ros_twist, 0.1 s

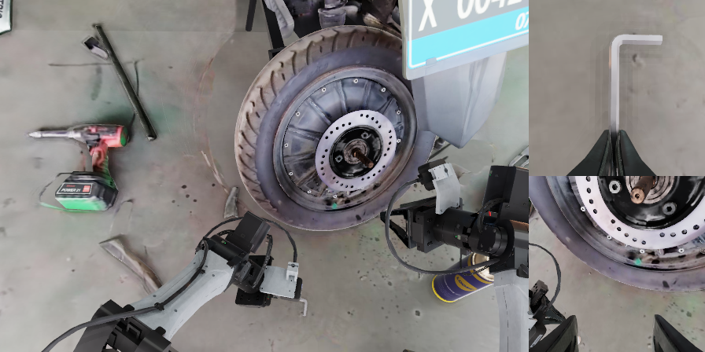R 263 -179 279, 51 55 -66, 45 -83 -34, 50. L 171 33 50, -12 -49 -86, -98 17 4, 6. Camera -5 52 892, 48 0 -87, 1 -100 0

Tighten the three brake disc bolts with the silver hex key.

right_twist: {linear: {x: -0.028, y: 0.146, z: -0.030}, angular: {x: 0.22, y: 0.18, z: 0.47}}
right_gripper: {position: 0.050}
left_twist: {linear: {x: 0.085, y: -0.053, z: 0.168}, angular: {x: -0.91, y: -0.78, z: 0.37}}
left_gripper: {position: 0.000}
